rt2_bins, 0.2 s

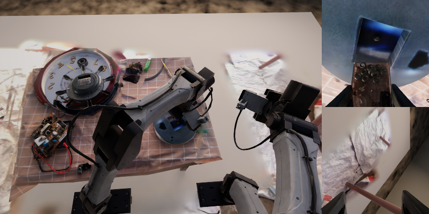R 273 -380 174, 66 -33 -68, 61 -29 74, 58. L 303 -75 86, 16 11 -98, -62 79 -1, 40. Camera 0 -1 702, 47 -1 -88, -7 -100 -2

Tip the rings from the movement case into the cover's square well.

0 128 128 128 128 128 128 104 125 125 125 141 111 109 255
